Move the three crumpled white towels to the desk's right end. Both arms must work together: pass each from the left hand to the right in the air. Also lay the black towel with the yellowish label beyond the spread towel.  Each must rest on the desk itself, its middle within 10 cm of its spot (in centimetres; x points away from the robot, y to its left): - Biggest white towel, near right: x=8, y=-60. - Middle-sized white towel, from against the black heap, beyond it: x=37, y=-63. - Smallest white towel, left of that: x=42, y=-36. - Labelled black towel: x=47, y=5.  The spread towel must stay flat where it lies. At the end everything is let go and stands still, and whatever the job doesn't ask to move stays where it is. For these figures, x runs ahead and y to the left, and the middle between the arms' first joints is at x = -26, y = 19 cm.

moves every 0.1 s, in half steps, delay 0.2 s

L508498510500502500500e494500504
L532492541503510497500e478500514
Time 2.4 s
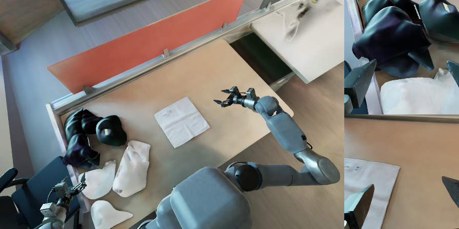C567 R569735382436557551562500578089e657694261 L371738264487559579599501516088e431698131

L570484582507524494500e455500532
L608476615507536494500e434496549
L644468629507544494500e421484563
L673462627504550495500e415468576
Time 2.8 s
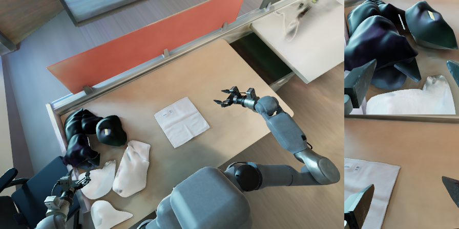C567 R569735382436557551562500578089e657694261 L383735278500557582600497502088e424697137

L689464610499552497500e413448586
L697468585493554501500e420422593
L691482549487552505500e433398595
L671500514481548509500e455378589
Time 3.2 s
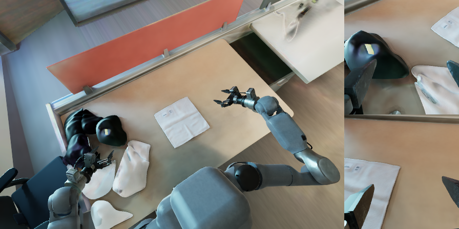C567 R569735382436557551562500578089e657694261 L414728299527556579596495471088e410689150

L636514480474538514500e481354577
L595526455469528519500e509340563
L555532437468516523500e536340547
L516532426468506523500e561344530
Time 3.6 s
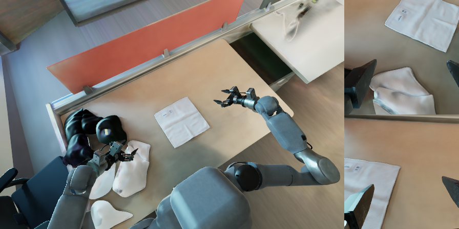C567 R569735382436557551562500578089e657694261 L446728300544568558583493444088e402664168

L485526423471496524500e582354513
L460516425474486523500e596372502
L449506429479482521500e601394491
L445498438485480519500e596416486
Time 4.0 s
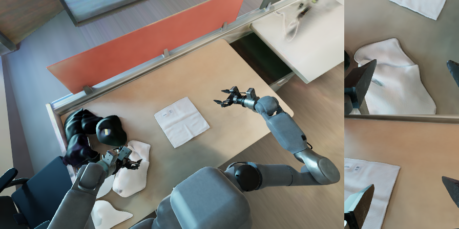C567 R569735382436557551562500578089e657694261 L449734286534585540583494444088e414634174

L451494447489480515500e586438484
L462492459493482510500e568458487
L477494474496490505500e542478490
L490498489e515492496
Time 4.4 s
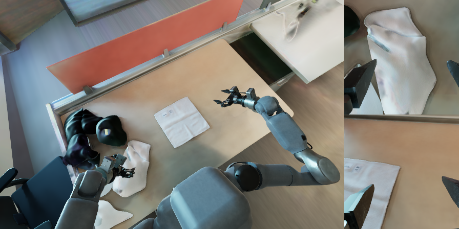C567 R569735382436557551562500578089e657694261 L439733275518592534590499456088e431618172

hold
hold
hold
hold
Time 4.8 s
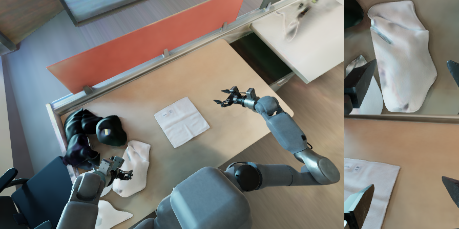C567 R569735382436557551562500578089e657694261 L437733273516593534591499458088e436614174

L503520499495494506494
L507542499490488513494
L522576490481486518484e531444620
L525596487475482522487e542438668
L527614479469478525479
L531618481469478525485
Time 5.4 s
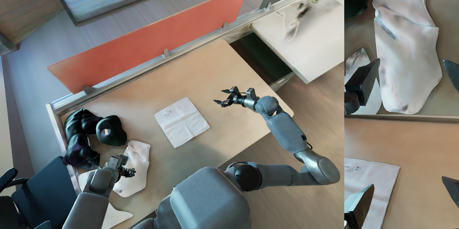C567 R569735382436557551562500578089e657694261 L437742274503596528595506469077e439609187

L530602483471484520482
L524582487477488516489
L512562497489492510493e462550593
L510554498494498504500e431556555
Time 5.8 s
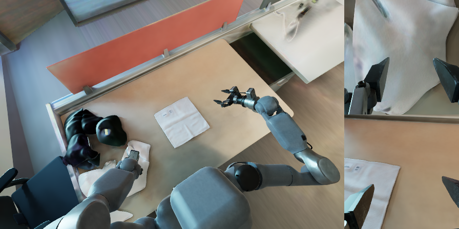C567 R569735382436557551562500578089e657694261 L442765271482598506597519484053e443608226

L510550498
L506548501
L501536498e443548518
L500526496e436546502
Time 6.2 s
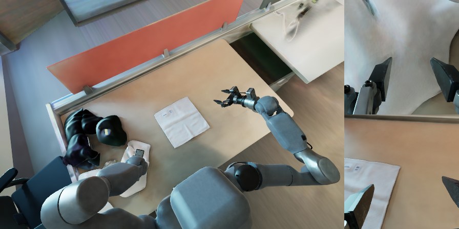C567 R569735382436557551562500578089e657694261 L443775271480598504597520484051e436617238

L506522496
L505522498
L505522498e466534507
L503522497e463538505
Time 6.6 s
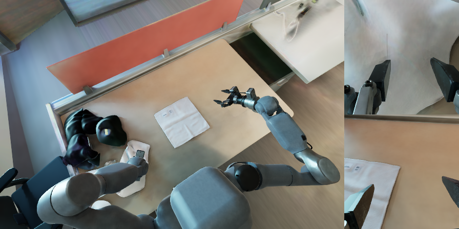C567 R569735382436557551562500578089e657694261 L442779271480598504597520484051e428624240

L503516497
L503508497
L502504496
L502504496
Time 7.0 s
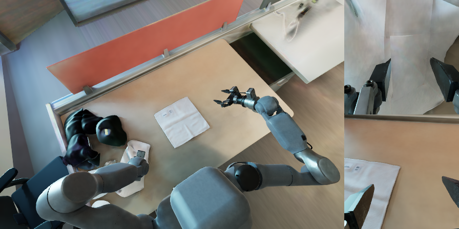C567 R569735382436557551562500578089e657694261 L442782271480598504597520484050e424628241

L502504496
L502502496
L502502496
L502502496
L502502496
L502502496
L502502496
L502502496
L502502496
L502510496
L502516496
L502514496
L502508495e487518505
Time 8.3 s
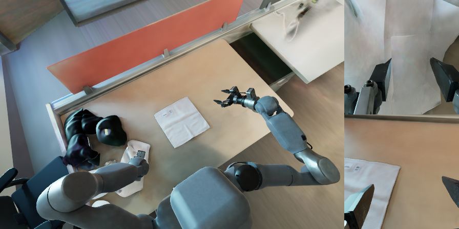C567 R569735382436557551562500578089e657694261 L442782271480598504597521484050e424628241

L502506495e487516505
L502506495
L502506495
L502506495
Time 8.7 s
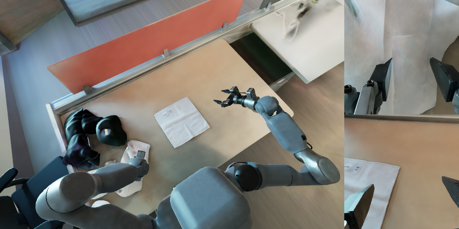C567 R569735382436557551562500578089e657694261 L442782271480598504597521484050e423629241

L502506495
L502506495
L502506495
L502506495
L502506495
L502506495
L502506495
L502508495498500499460
L502510495498500499460
L500506496497500501460e489512500
L506506492498500499467
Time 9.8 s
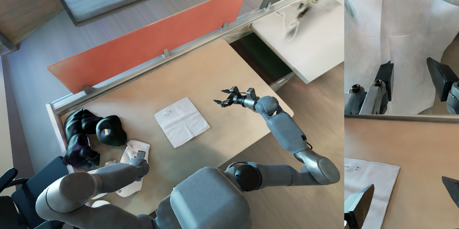C567 R569735382436557551562500578089e657694261 L442782271479598504596521484034e422629241

L506506492499498497467
L506506492499498497467
L506506492
L506506492
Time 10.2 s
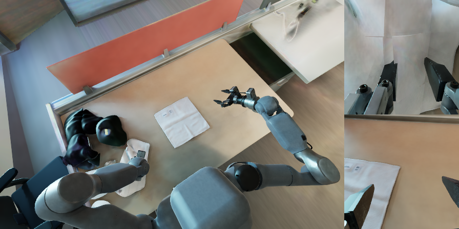C567 R569735382436557551562500578089e657694261 L442782271479598504596521484034e421630240

L506506492
L506506492
L506506492
L506506492
L506506492
L506506492
L506506492
L506506492
L506506492
L506506492
L506506492
L506506492
L506506492
L506506492
L506506492
R492500494507496499500 L506484492
R484500486512494497500 L506460492
R469502471520488494500 L504444500502502496490
R457500463528484491500e501480468 L506444511505502494490
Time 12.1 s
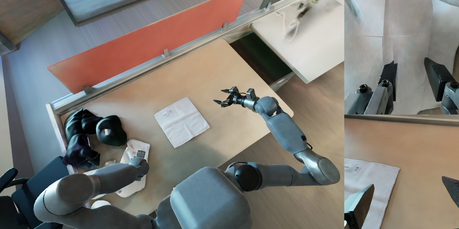C567 R568735382436556552561496579089e657694260 L442780270480598503597520484034e422628238

R445502451535480490500e502480461 L508422517509502489490e525440410
R439506441539476487500 L509400519513502486490e540430382
R434506437541476488500 L509382539517502486490
R433504439543476489500 L516378556519504482490
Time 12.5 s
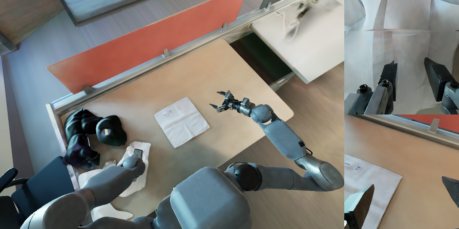C567 R558733374432546557548469582089e657692253 L445764273488599508598513483034e425618221

R434504437543476489500 L529394592522504479490e536470435
R434504437541476488500 L536412615523502478490e546468490
R434504437541476488500 L536436624521502483490
R433502439541476488500 L542450631519504482490
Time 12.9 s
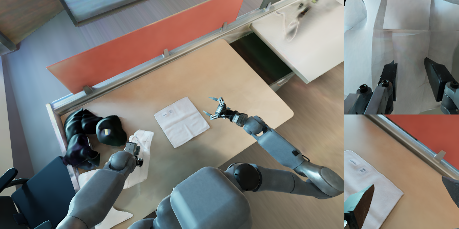C567 R545733363426534559530439573089e656692248 L452743287504598521598500482034e430612207

R435504440541476488500 L549460630518504480490e523494570
R432502441541474488500 L547460633518502480490e531492573
R432502441540474490500 L537466618516502485490
R432500441542474490500 L535468606514502484490
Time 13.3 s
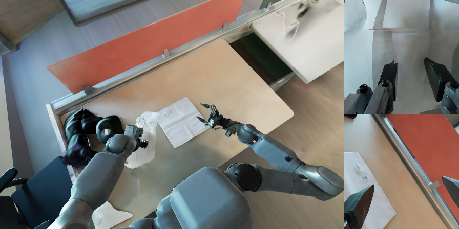C567 R534733354421525556513418556089e656692249 L460735310516593532597490479034e434610215

R432500441543476489500 L529476577510502487490
R432498441543476489500 L520482557508502493490
R432498441543474489500 L511492529e507502519
R434498442543474489500 L506496511
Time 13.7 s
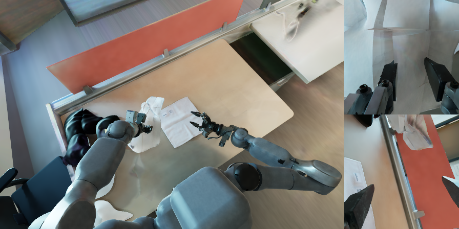C567 R521733342413516548497404527089e657692256 L466730328525589539596483476034e435612224

R435498444543476489500
R433498443543476489500
R436498442541474488500
R438496443541474488500
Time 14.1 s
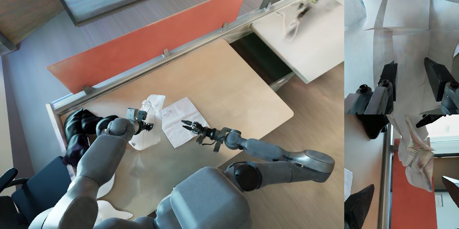C567 R509733332408511537486401493089e656692268 L468729331526588540595483476034e435612226

R448496455535480492500
R456498460527484493500
R469500471518488495500
R479498479511492496500
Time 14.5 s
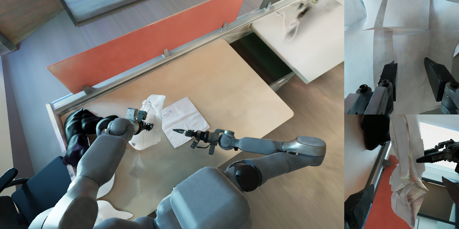C567 R497732321404510524481409462089e653690284 L468729331526588540595483476034e435612226

R489498491505496498500
R495496496
hold
hold
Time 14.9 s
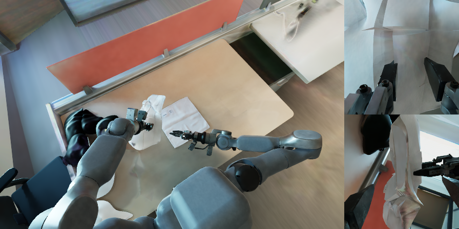C567 R494732319403510521481411458089e651688290 L468729331526588540595482476034e435612226

hold
hold
hold
hold
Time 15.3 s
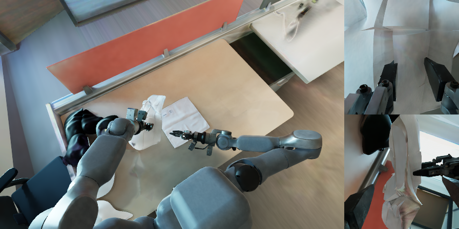C567 R494732319403510521481411457089e651688290 L468729331526588540595482476034e435612226

hold
hold
hold
hold
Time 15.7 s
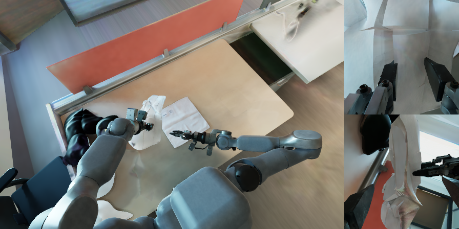C567 R494732319403510521481411457089e651688290 L468729331526588540595482476034e435612226

hold
hold
hold
hold
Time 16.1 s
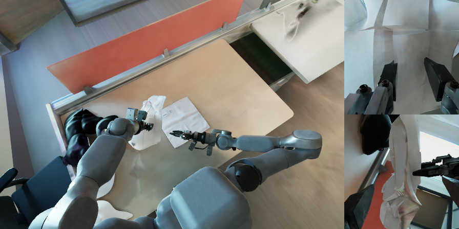C567 R494732319403510521481411457089e651688290 L468729331526588540595482476034e435612226

hold
hold
hold
hold
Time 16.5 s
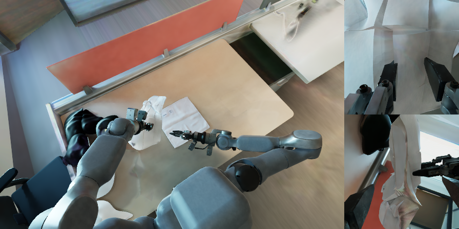C567 R494732319403510521481411457089e651688290 L468729331526588540595482476034e435612226

hold
hold
hold
hold
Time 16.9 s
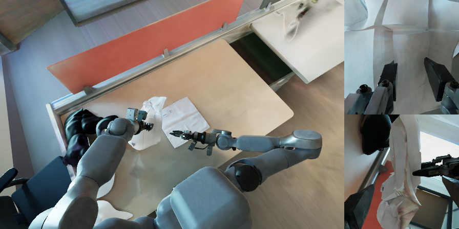C567 R494732319403510521481411457089e651688290 L468729331526588540595482476034e435612226

hold
hold
hold
hold
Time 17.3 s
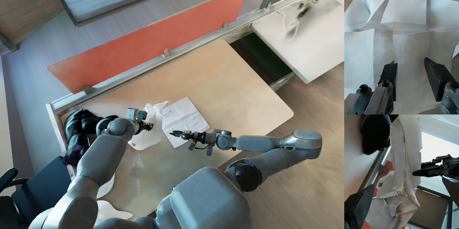C567 R494732319403510521481411457089e651688290 L468729331526588540595482476034e435612226

hold
hold
hold
hold
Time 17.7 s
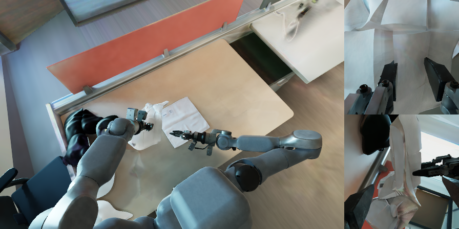C567 R494732319403510521481411457089e649687293 L468729331526588540595482476034e435612226

R472506505
R441512509
R414520505
R402524504502494496500
R412522500502494496460
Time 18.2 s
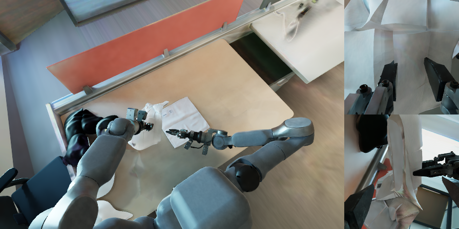C567 R485732322403509524482411458089e638682310 L468729331526588540595482476034e435612226

R427516502501496498460
R460510502500498500460e463520527
R485506500500498500460e502526501
R500504500498500499460
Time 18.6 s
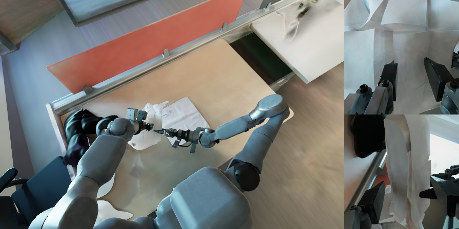C567 R471735323403510521482412457050e618677330 L467729331526588540595483476034e435612226

R501504503498502499460
R500502500500500500474
R501502498500500500478e512516492
R501502498500500500478e515520491
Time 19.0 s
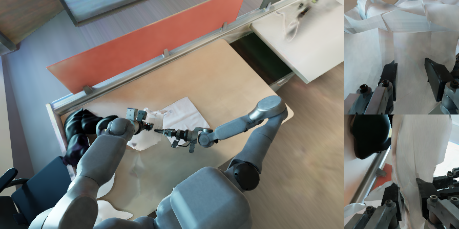C567 R471735323403510521482411457023e619679330 L468729331526588540595482476034e435612226

R500502500498500499478
hold
hold
hold
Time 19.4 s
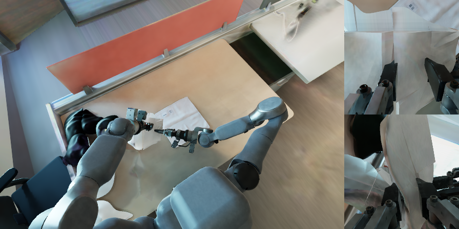C567 R471735323403510521482411458023e620681329 L467729331526588540595483476034e435612226

hold
hold
hold
hold
